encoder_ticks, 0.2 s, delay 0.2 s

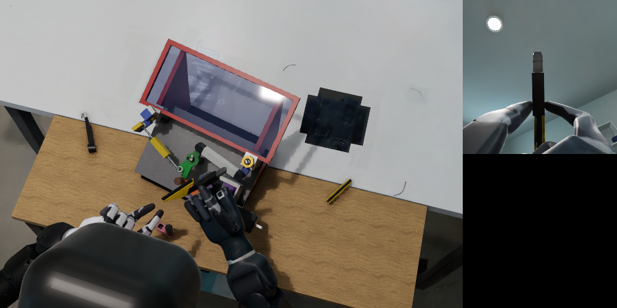R joints -20 -9 37 -18 79 2 -10, 364 33 282, 6 49 87, 88 39 -28, 11, tips 1 94 167, 1 130 179, -12 97 120, -32 101 120, -51 103 119. L joints -5 36 -23 -27 102 5 49, 306 102 231, 87 -49 8, -39 -58 72, 34, tips -13 107 156, -14 163 161, 5 116 106, 20 117 104, 41 119 105. Camera -16 -147 1315, 39 13 -91, 31 -95 0
1825,1942,2467,1839,2943,2067,1933,11,1,94,167,1,130,179,-12,97,120,-32,101,120,-51,103,119,1995,2462,1783,1736,3212,2107,2607,34,-13,107,156,-14,163,161,5,116,106,20,117,104,41,119,105

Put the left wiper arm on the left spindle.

1689,1852,2474,1894,2840,2121,1993,0,1,93,167,1,130,179,-12,97,120,-32,101,120,-51,103,119,2085,2509,1828,1676,3040,2103,2516,40,-13,108,156,-14,163,161,5,116,106,20,117,104,41,119,105
